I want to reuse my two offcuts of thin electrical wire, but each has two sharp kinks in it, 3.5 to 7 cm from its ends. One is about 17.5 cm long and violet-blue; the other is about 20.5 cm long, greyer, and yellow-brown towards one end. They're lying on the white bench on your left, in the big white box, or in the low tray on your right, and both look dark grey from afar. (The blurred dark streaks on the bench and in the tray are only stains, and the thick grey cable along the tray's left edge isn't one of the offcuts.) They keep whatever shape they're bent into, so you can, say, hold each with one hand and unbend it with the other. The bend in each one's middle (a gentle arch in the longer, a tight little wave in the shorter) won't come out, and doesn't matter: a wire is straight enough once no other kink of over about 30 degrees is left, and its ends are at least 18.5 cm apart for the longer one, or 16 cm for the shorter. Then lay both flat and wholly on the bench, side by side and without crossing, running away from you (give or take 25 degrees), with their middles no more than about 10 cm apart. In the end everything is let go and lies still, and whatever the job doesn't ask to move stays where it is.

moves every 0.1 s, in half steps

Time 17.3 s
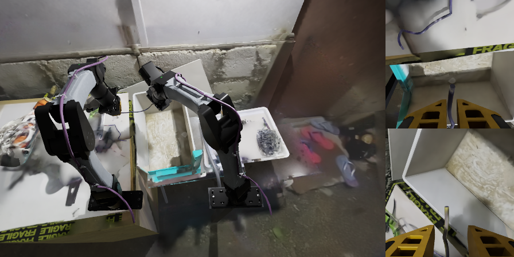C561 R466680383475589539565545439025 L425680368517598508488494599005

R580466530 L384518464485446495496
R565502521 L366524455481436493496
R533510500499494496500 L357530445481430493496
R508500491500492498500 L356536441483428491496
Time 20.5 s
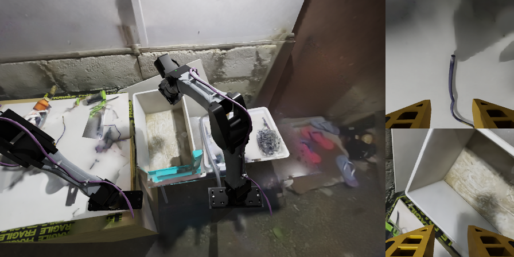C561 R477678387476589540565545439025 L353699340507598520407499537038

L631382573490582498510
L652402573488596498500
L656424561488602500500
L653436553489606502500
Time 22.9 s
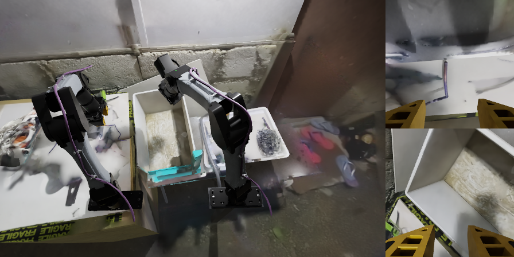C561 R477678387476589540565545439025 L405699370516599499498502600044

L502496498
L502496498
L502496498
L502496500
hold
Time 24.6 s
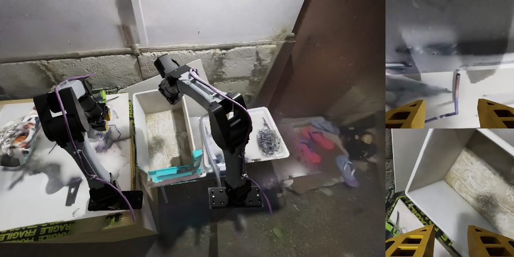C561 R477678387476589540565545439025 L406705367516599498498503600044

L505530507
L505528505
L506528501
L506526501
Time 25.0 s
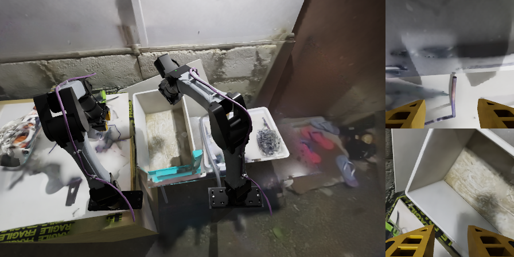C561 R477678387476589540565545439025 L406706368516599499498502600044

L506526501
L506524501
L506520501
L506512503
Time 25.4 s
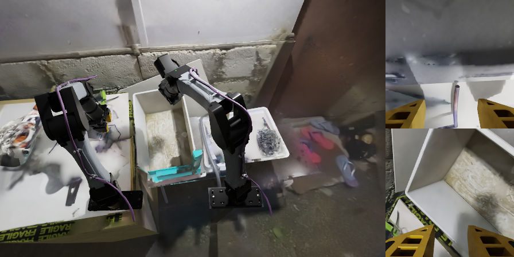C561 R477678387476589540565545439025 L406709367516599498498503600044

L503504505
L503500505
hold
hold
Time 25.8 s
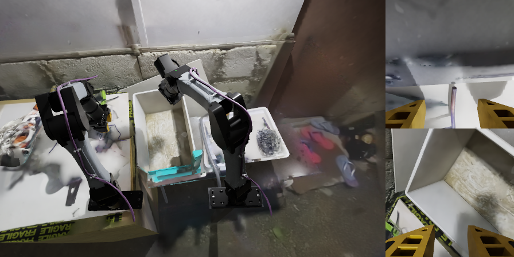C561 R477678387476589540565545439025 L406709368516599498498502600044

hold
hold
hold
L500498498500500500460
L500498500500500500460
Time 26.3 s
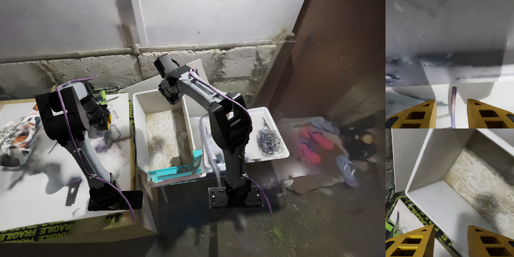C561 R477678387476589540565545439025 L406709368516599498498502600024

L500498500500500500477
L500498498
hold
hold
R502498490502492498518 L500492498
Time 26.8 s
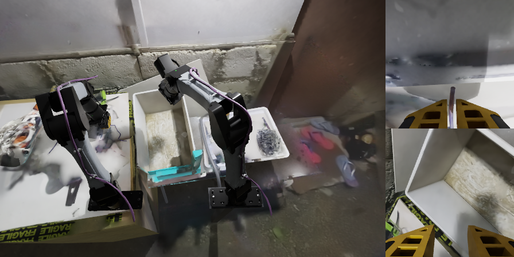C561 R477678387476589540565545439029 L406709368516599498498502600004

R505494483503484496518 L500486500
R507490459508464489510 L502456500
R507482436513444484500 L504428499
R501470413522420477500 L535388506498508498497
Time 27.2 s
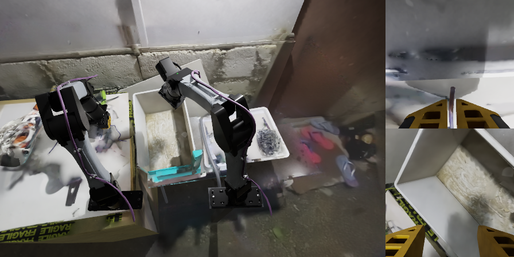C561 R479680383477590538573542446043 L407708367517598496498504600004

R488458403529402473500 L569356514498516498497
R481460399536390470500 L615356518496526497497
R479468399540384468500 L645374509493532495497
R480476401542384469500 L659402497489532494497
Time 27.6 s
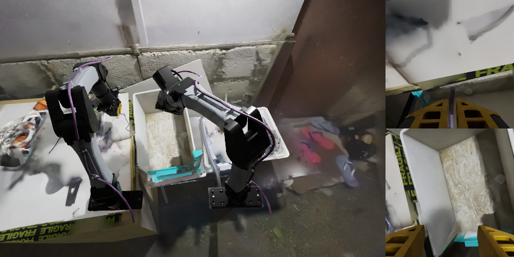C561 R477673366470588537594533500043 L425691373516598493515505599004

R480478403546382469500 L658420491489530494497
R479476407549384472500 L636434491492524497497
R479474409553384475500 L617448492494520497497
R479476419550396478500 L579466491494512497497
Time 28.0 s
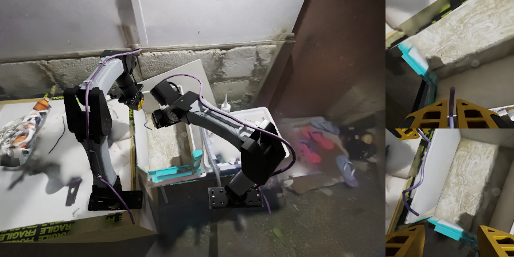C561 R475670351462585536582514555043 L449681374516598489532505595004

R481478432545406483500 L552478493494506499497
R484486451537428488500 L523484494494502499497
R488492463528446493500 L509486497
R492496478519466497500 L500488498
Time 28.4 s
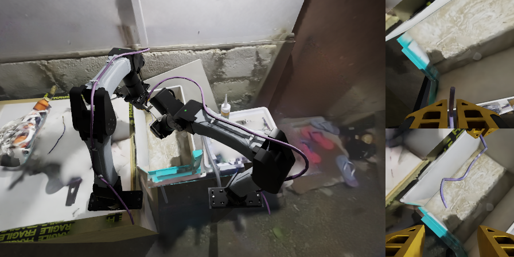C561 R474668345456582535562499579043 L454680373516598487535507594004

R492496486512478500500 L500488498
R493496491508486501500 L500488498
R493496491506490503500 L500488500
R495496491505490505500 L500490500
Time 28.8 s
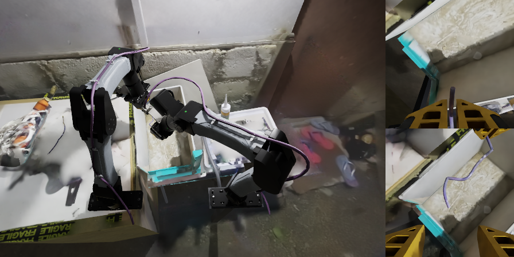C561 R473668344455582535556495583043 L454679373516598487534507594004

R495496491505492505500 L500494498
R495496493503494505500
R495494495
R496496499
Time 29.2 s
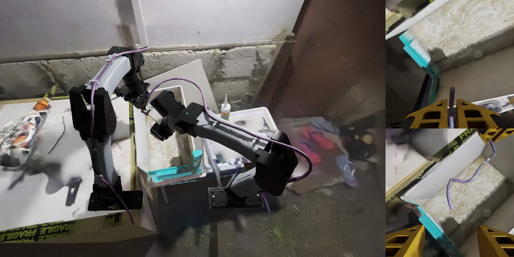C561 R473668343453581536554495584043 L454679373516598486534508594004

hold
hold
hold
hold
R493510505496498501500
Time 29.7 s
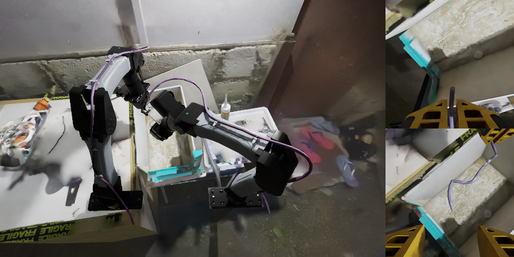C561 R473667343452580535553495584043 L454679373516598486534508594004

R484520511491496503500
R470540519489496502500
R459562527490496500500
R460568530490498498500
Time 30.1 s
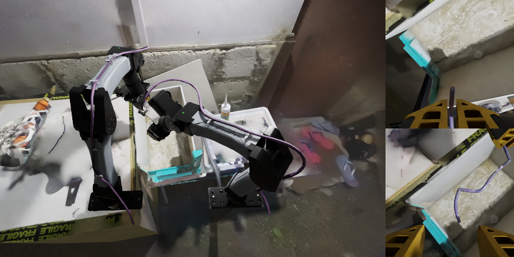C561 R468672344450581531551499586043 L454679373516598486534508594004

R465562528
R476544524
R482534519
R491526515
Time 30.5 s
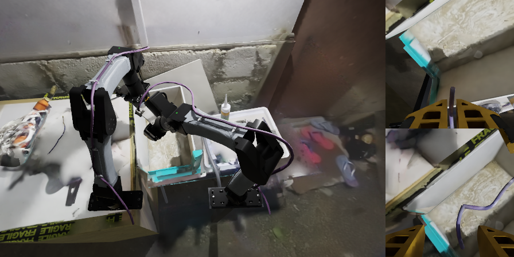C561 R464676346448580530550500587043 L454679373516598486534508594004

R496524511
R498526510
R501526508497502495500
R501528508497502495500
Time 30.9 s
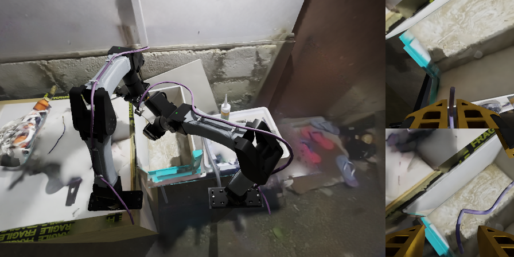C561 R464676347447579530550500587043 L454679373516598486534508594004

R503528507495502493500
R503524507495502493500
R503514505
hold
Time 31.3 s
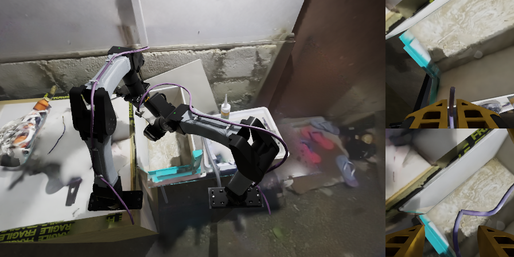C561 R464680347450582529550501586043 L454679373516598486534508594004

R502496500
R500496500
R500496500
R500496500
R502496500
R500496500
R502496500
R500496500
R500496500
R500496502502500500460
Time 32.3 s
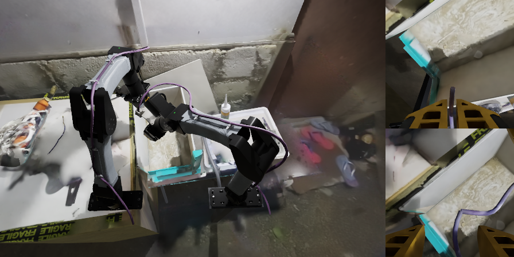C561 R464680347450582529551501586032 L454679373516598486534508594004

R500496500502500500460
R500498500502500500478
R500498500500500500493
R500498500500500500493
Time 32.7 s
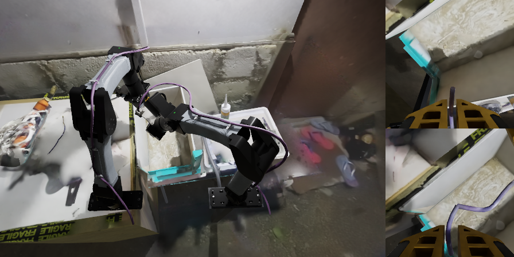C561 R464680347450582529551501586007 L454679373516598486534508594004

R500498500500500500493
R500500500502502500493 L493504503500502500497
R498502500 L485506504500506500497
R495506503502508500493 L471512505500514500497
R493512507502512502493 L454518506500522502497
R488518520502518502493 L434526509498534502497
R481524529503522505493 L419532508498542502497
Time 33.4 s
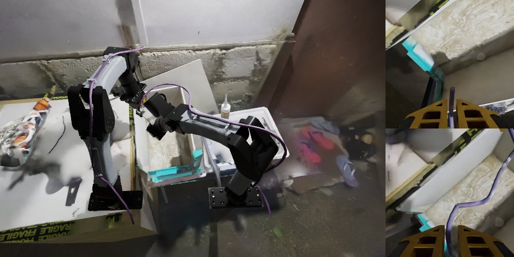C561 R465681348453583530554500584007 L449681374517597484541508591004

R471524538503522507493 L420532506497544504497
R467518541505522509493 L422524505499544504497
R467510537505518509493 L438514504501538506497
R472504532505516507493 L453508502501532504497
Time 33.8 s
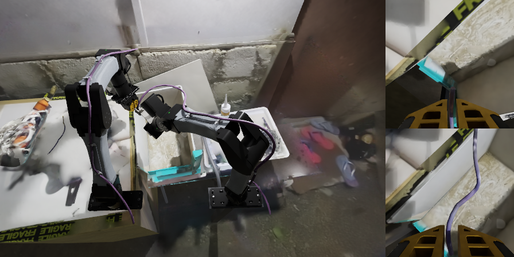C561 R462686353455583533560500580007 L439686375516597481554508584004

R478498525505512507493 L468502499501524506497
R482494519505510507493 L478500498499516506497
R485492514505508509493 L484500497499512506497
R486492512505508509493 L484500497499510506497
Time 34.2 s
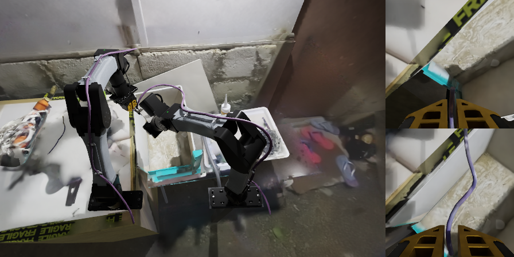C561 R461686354456583534561500579007 L438686375515597481559507581004

R484494511505506509493 L485500495499508506497
R484494511505506509493 L487500496499508506497
R484494511505506507493 L486500498499506504497
R486492510505504507493 L490500498
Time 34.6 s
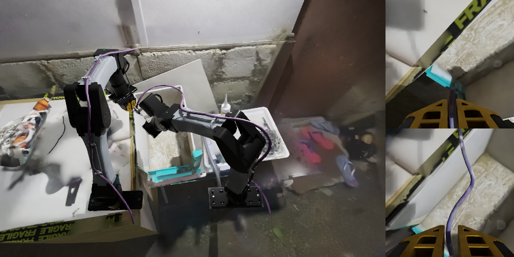C561 R461686354456583535563501578007 L437686375513597481561508579004

R488490508505502507493 L494500497
R493492507505500505493 L499500496
R495492507
R495492507
R495492505
R495492505
R495492505
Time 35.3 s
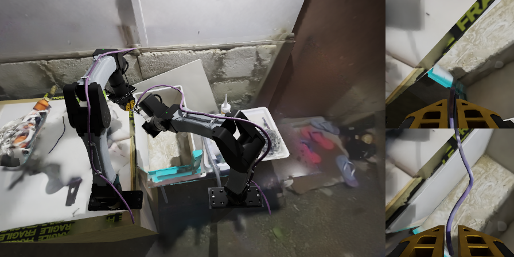C561 R460686354455582536564501577007 L436686375512597480562508578004

R495492505
R495492505
R497492506
R497492504
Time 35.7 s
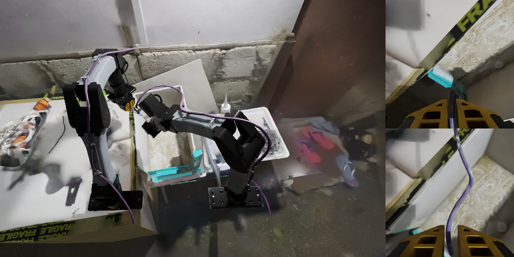C561 R460686355455582536564501577007 L436686375512597481561508579004

R497494504
R497494504
R497494504
R497494504
R498494502
R498494502
R498494502
R498494502
R498494502
R498494502
R498494502
R498494502
R498494502500500502519
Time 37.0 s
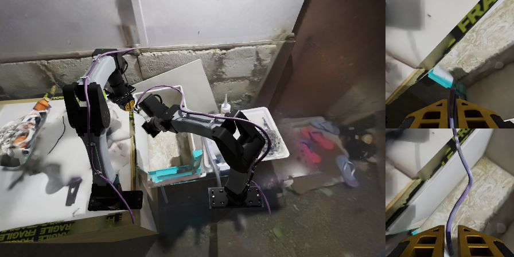C561 R460686355455581537563500577009 L435686375512597480561508579004

R498494502500500502519
R500498498498500500515
R521520483490500488500 L503496505
R530534477485502483500 L503496507
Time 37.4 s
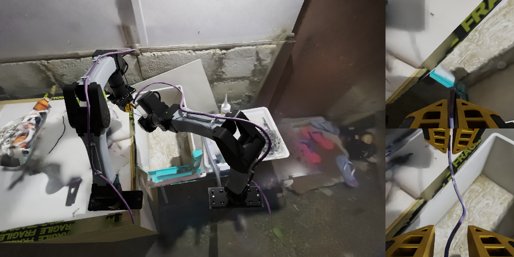C561 R455681358448574542563501577025 L435686374512597479561510578004

R531536475485502481500 L503496507
R538526470485500481500 L503496507
R542514467485500483500 L503496507
R557486453486500485500 L489496506502504500497
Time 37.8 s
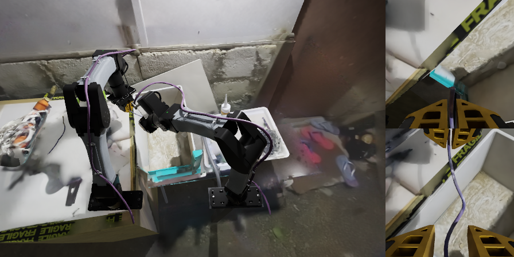C561 R457680357449575541563500577025 L435686374512597479561510578004

R569464443488500486500 L477498506502508500497
R586480427486500485500 L444502509502520500497
R598510415485500483500 L414508505502530500497
R591556420480500476500 L369512504502544502497
